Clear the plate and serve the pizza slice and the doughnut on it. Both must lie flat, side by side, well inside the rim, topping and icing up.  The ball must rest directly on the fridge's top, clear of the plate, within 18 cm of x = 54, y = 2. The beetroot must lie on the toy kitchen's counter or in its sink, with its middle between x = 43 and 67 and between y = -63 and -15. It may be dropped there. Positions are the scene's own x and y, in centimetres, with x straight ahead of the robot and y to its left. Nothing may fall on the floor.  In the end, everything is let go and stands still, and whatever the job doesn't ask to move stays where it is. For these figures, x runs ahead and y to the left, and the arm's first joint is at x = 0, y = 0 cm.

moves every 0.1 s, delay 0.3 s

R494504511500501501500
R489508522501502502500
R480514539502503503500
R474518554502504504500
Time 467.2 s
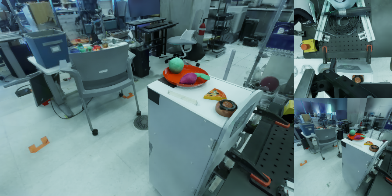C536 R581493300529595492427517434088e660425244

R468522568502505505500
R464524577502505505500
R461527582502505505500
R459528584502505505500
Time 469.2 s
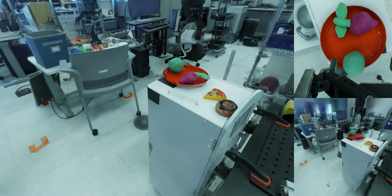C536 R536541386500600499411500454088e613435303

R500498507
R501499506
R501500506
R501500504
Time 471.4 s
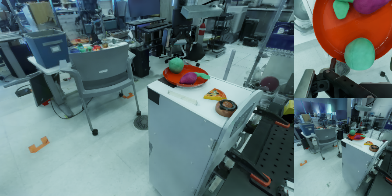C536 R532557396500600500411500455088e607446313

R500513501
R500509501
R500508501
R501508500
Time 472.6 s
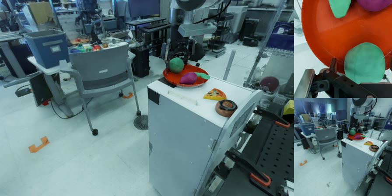C536 R532568396500600500411500455086e604450316

R501500499500500500460
R500500499500499500460
R500500499500499500460
R500500499500499500460
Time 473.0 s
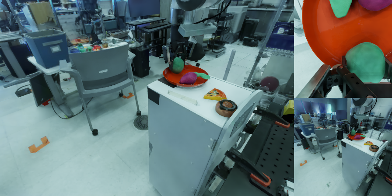C536 R532568396500600500411500455053e604450316

R500500499500499500460
R500500499500499500460
hold
hold
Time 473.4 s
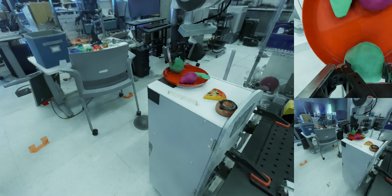C536 R532568397500600500411500455046e604450316

hold
hold
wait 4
R501489499
R501479499
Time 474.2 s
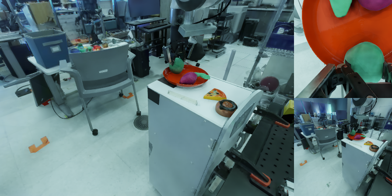C536 R532568396500600501411500454046e604450316

R506463495500506500490
R511449490499511500490
R523453477498515499490
R532463466497517499490
R539475457497517499490
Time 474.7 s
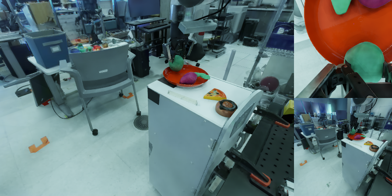C536 R532562398499600502410500456046e606447314

R543486453497518499490
R544491452498518499490
R543493453499518500490
R531494463500514501490
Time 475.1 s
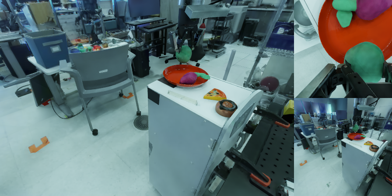C536 R540554391500600501405500468046e611439308

R531493464500514501490
R532493464500515502490
R535493461500516502490
R527493468500513502490
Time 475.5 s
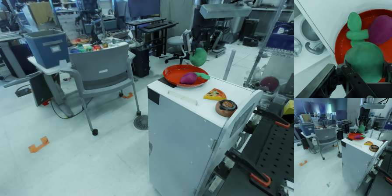C536 R550554382501600500402501479046e616433301

R528492466500514501490
R530492465500515501490
R533493462500516501490
R526493470501513502490
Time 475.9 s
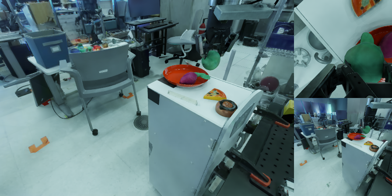C536 R560554374501600500400501491046e623428293

R526498470501514502490
R527504469501515502490
R528508468500516502490
R522506474500513501490
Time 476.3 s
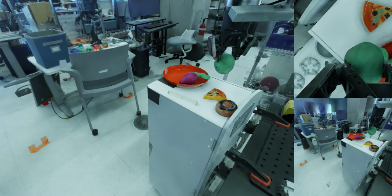C536 R568554366501600500400501502046e628425287

R514509483501511501490
R507511490501509502490
R504513494501508501490
R502514497500508501490
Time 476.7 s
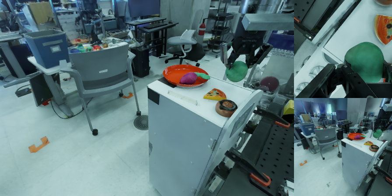C536 R575558358501600500401501512046e631423283

R501513499500507501490
R500512501500507501490
R499511501500506501490
R499510501500506500490
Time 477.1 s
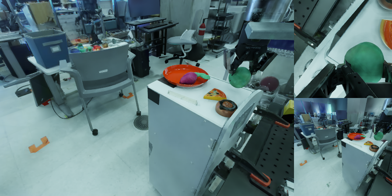C536 R577562356501600500401500516046e631423283

R498510501500506500490
R498510501500506500490
R498507502500505500490
R498504502500504500490
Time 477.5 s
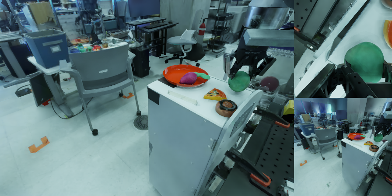C536 R577566356500600500402500518046e630424285

R498501502500504500490
R498500502500504501490
R498499503500504501490
R498500502500504500490
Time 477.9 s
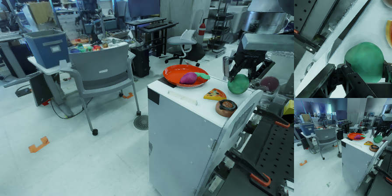C536 R577568356501600500402500519046e629424286

R498500502500503500490
R498500501
R498500501
R498500501
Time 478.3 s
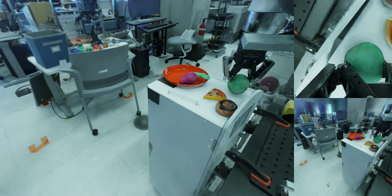C536 R577568356500600501402500522046e629424286

R498500502
R498500502
hold
hold
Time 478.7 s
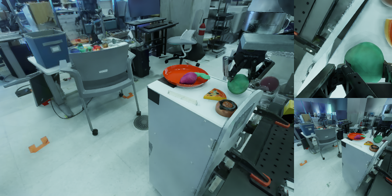C536 R577567356500600501403500523046e629424286

hold
hold
hold
hold
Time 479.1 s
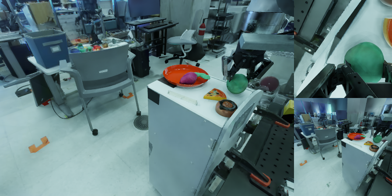C536 R576568356500600501403500523046e629424286

R501499499500500500540
R501499499500500500540
R501498499500500500540
R501498499500500500535
R501498499500500500526
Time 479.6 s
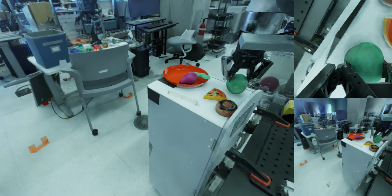C536 R576568357500600501403500523053e628424287

R501497499500500500517
R501488499500500500508
R501478499
R496461501499503498500
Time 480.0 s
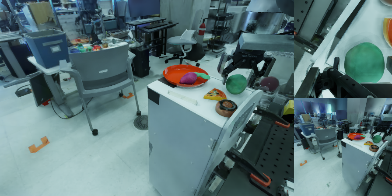C536 R576568357500600501403500523088e629424286

R491448502497506496500
R469451511496513492500
R448460519495518489500
R434478526494520486500
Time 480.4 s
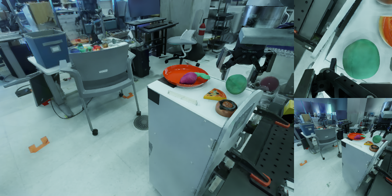C536 R575561358501600500403501525088e629424285

R426495531493521485500
R430508534493519485500
R436515535493518485500
R448515532495515487500
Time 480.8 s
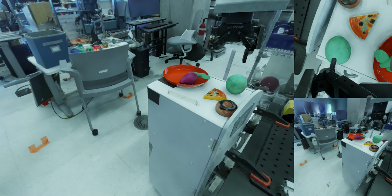C536 R559547362509599494410511543088e624426288

R456511528496512488500
R472507520498507491500
R484504513499504494500
R494502508500502495500
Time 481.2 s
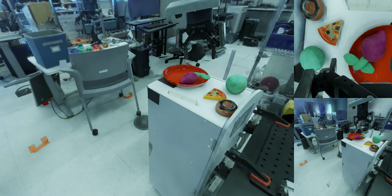C536 R542550369517597485421523556088e611436302

R500501504500500496500
R502500502500500496500
R503501501500500496500
R502502501501500497500
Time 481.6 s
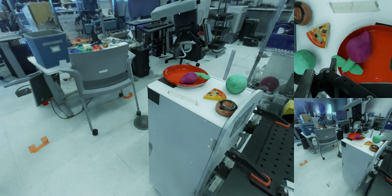C536 R537551372519597483423525559088e605442307

R500502500
hold
hold
hold
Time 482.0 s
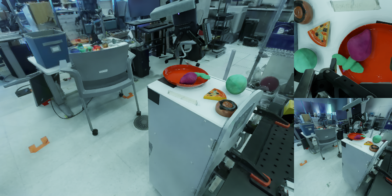C536 R538551373522596483424527559088e604442307

hold
hold
hold
hold
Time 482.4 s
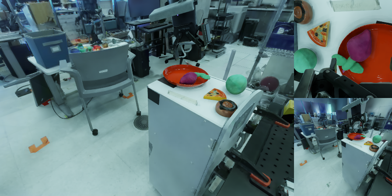C536 R538551373522596484424528559088e604443307

hold
R501509499
R501519498500499500500
R502529496
R503535495
R502534496
R503530496
R503524497
R503519498
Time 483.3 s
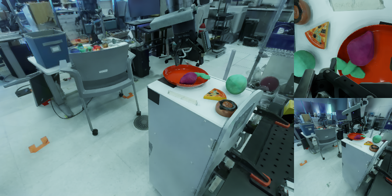C536 R539559371524596482424530558088e602445308

R502515498
R502512499
R502512499
R502512499
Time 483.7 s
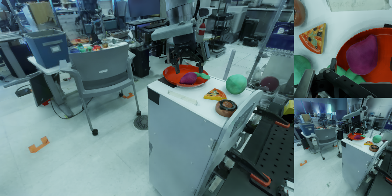C536 R540565370524595482424530558088e602446309

R502513499
R502513500
R501510500
R501508500
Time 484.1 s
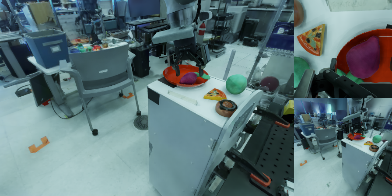C536 R540567370524595482424530558088e601446309

R500505501502499502460
R500504501502499502460
R500504501502499502460
R500504500501499502460
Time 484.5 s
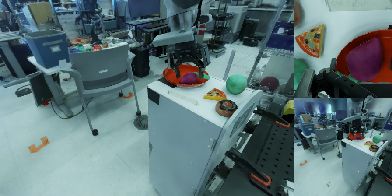C536 R541568370524595482424530558086e601446309

R501503499501500502460
R501501499501500501460
R502500499500500501460
R502498499500500500460
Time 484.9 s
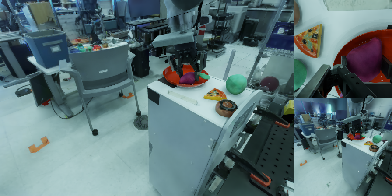C536 R540569370523596483424528558048e601446309

R502499499500500500460
R502499499500500500460
hold
hold
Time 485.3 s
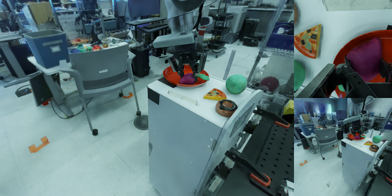C536 R540570370522596484424528558046e601446309

hold
hold
hold
hold
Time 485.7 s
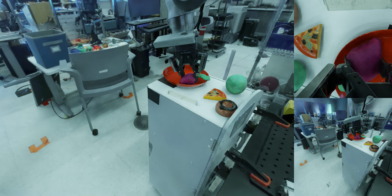C536 R541569370523596484424528558046e602446309

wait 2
R499489501
R499479501
R501463501500497501490
R504449501499495501490
R516436503499491502490
R526428507499488503490
R547440514500486504490
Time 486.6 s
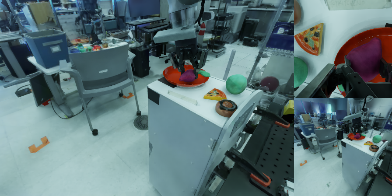C536 R540563371521597486423526558046e604443307

R565455519500485504490
R579475522499485503490
R584489524499485504490
R582496526500484505490
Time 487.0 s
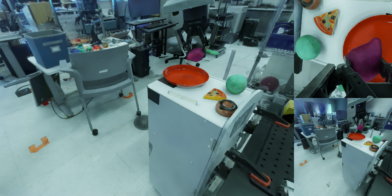C536 R549544376518598490415521549046e613435301

R580499526501484506490
R577505526502483506490
R574510526502483506490
R563530522502483505490
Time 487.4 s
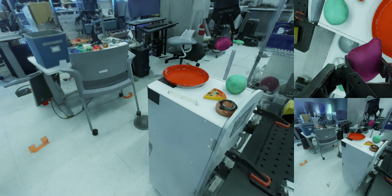C536 R576541385516598491409518536046e623429298

R552548519502484505490
R534567513502484505490
R520579510501484505490
R507587508501484505490
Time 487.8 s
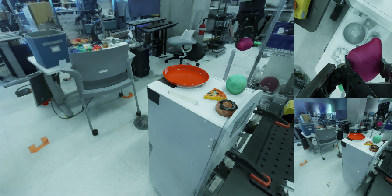C536 R598547393511599495403512522046e629428298

R499590508500484506490
R495587508500485506490
R494583509500487506490
R493574510500488506490
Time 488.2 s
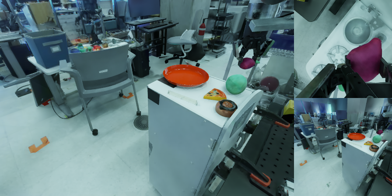C536 R604571393508600499401508506046e628433306

R493566510500490506490
R493554511500492505490
R493546513500493505490
R493531514500495504490
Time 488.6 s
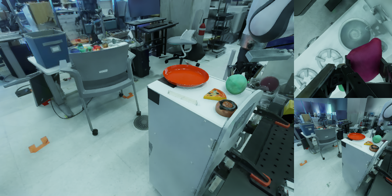C536 R604593392504600500400504493046e625442318

R493519514500497503490
R493510513
R493506512
R493505511
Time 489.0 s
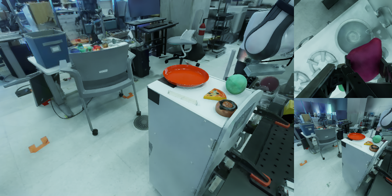C536 R605603392502600500401502488046e624447324

R494506510
R496506508
R498506505
R499504502
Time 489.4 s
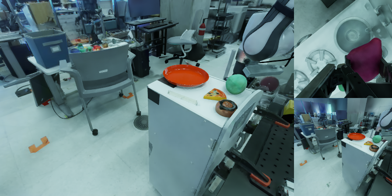C536 R603603394501600501401501487046e624449325

hold
hold
R500498498
R500498498
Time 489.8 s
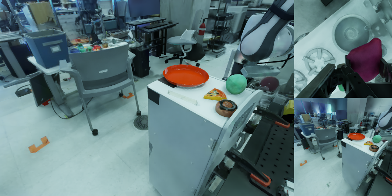C536 R603605396500600501401500487046e624450327

R501498498
R501498498
R501498498
R501498498
R501498499
R501498499
R500497499
R500497499
R500497500
R500498499
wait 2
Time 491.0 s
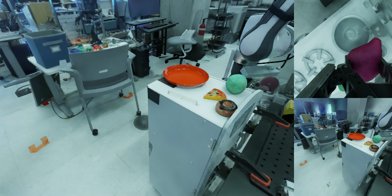C536 R603605395500600500401500487046e624451327

hold
hold
R501500499500500500540
R501499499500500500540
R501499499500500500540
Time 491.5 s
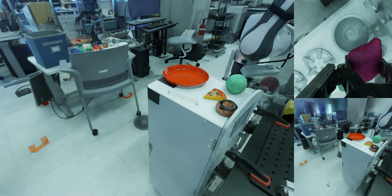C536 R603605395500600500401500487046e624450327

R501499499500500500535
R501498499500500500526
R501498499500500500517
R500489499500500500508
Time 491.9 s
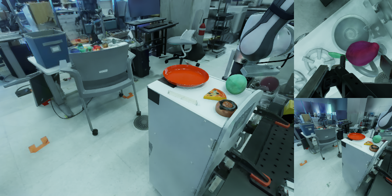C536 R603605395500600500401500487066e624450327

R500480498
R499463498500497500500
R499449498500494500500
R498432497500492500500
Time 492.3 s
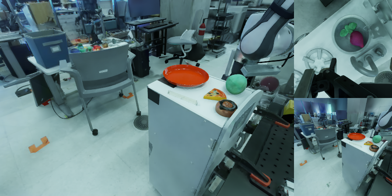C536 R603603395500600500401500487088e625448325

R497420495500490500500
R495413490501489500500
R494410486501488500500
R488415474501488500500
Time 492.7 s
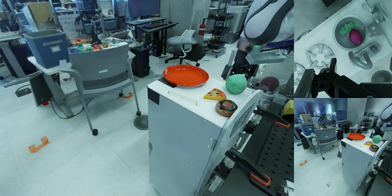C536 R602586396500600499402500481088e628440316

R482421465501488500500
R471439451501488500500
R463454440501488500500
R456476431501488500500
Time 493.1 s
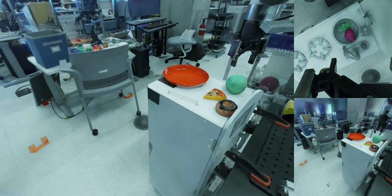C536 R599563392500600499404500471088e631430302

R454492428501488500500
R454503428502490500500
R454509430502491500500
R454510436503492501500
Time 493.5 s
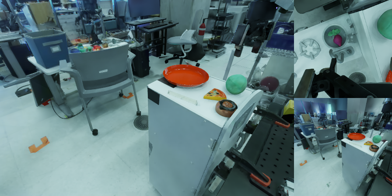C536 R585549371500600498410499456088e634423283

R454509441504493502500
R458507450504494503500
R461506457504495503500
R467504467504497503500
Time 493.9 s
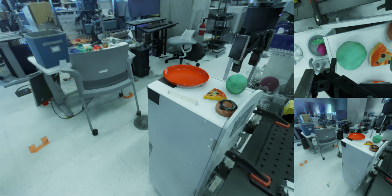C536 R571552347502600497416500445088e634421274

R471503474504498503500
R478501487504500503500
R484499497503502503500
R488498504503503503500
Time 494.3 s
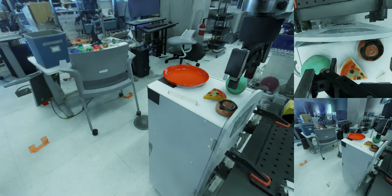C536 R563555333502600497421500439088e633421271

R490497507503503503500
R490497507503503503500
R490497507503503503500
R492498506503502502500
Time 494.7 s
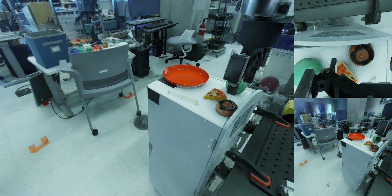C536 R561555331502600497421500438088e633421270

R494499504
R496500502
R498500501
hold
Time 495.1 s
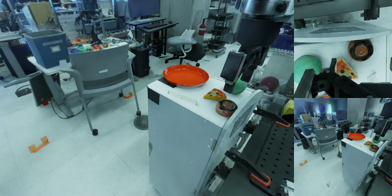C536 R559555332500600500420500440088e633421270

hold
hold
hold
hold
